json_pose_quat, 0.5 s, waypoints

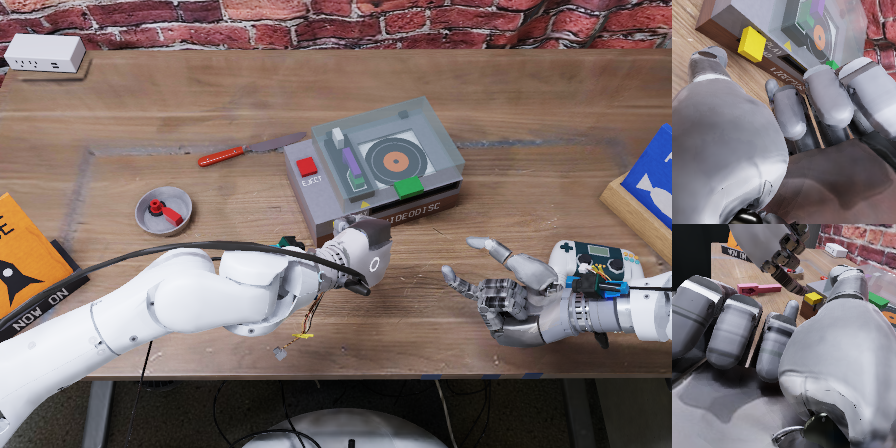R 426 -155 178, 45 84 30, 38 -48 79, 43, tips -63 -138 235, -60 -191 236, -28 -145 134, -8 -148 133, 10 -153 129. L 483 9 118, 79 30 -54, 36 -93 0, 48, tips -72 138 220, -71 196 220, -32 146 134, -10 144 129, 6 152 117. Camera 40 13 880, 53 1 -85, 1 -100 0
{"right": {"position": [0.426, -0.155, 0.178], "rotation": [0.044, -0.307, -0.507, -0.804], "gripper": 0.043, "thumb": [-0.063, -0.138, 0.235], "index": [-0.060, -0.191, 0.236], "middle": [-0.028, -0.145, 0.134], "ring": [-0.008, -0.148, 0.133], "little": [0.010, -0.153, 0.129]}, "left": {"position": [0.483, 0.009, 0.118], "rotation": [0.086, -0.863, -0.159, -0.471], "gripper": 0.048, "thumb": [-0.072, 0.138, 0.220], "index": [-0.071, 0.196, 0.220], "middle": [-0.032, 0.146, 0.134], "ring": [-0.010, 0.144, 0.129], "little": [0.006, 0.152, 0.117]}}

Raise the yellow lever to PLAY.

{"right": {"gripper": 0.045, "index": [-0.060, -0.190, 0.236], "middle": [-0.028, -0.144, 0.134], "ring": [-0.008, -0.148, 0.132]}, "left": {"position": [0.450, 0.041, 0.159], "rotation": [0.086, -0.861, -0.159, -0.475], "gripper": 0.050, "index": [-0.071, 0.195, 0.220]}}
